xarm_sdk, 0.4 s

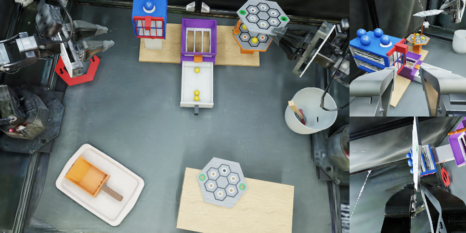R 212 -184 253, 53 84 -8, -22 4 -98, 4. L 151 214 270, 49 -83 -27, -86 -51 0, 29. Camera -225 24 916, 29 2 -96, 10 -99 1
right.set_servo_cartesian([211.8, -184.3, 253.5, -95.0, 11.6, -33.2])
right.set_gripper_position(51)
left.set_servo_cartesian([151.0, 213.6, 270.0, 179.8, -74.3, -59.4])
left.set_gripper_position(383)

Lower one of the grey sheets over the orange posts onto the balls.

right.set_servo_cartesian([242.8, -195.1, 238.1, -91.4, 3.1, -28.9])
right.set_gripper_position(0)
left.set_servo_cartesian([151.1, 213.6, 270.2, 179.7, -74.3, -59.4])
left.set_gripper_position(389)
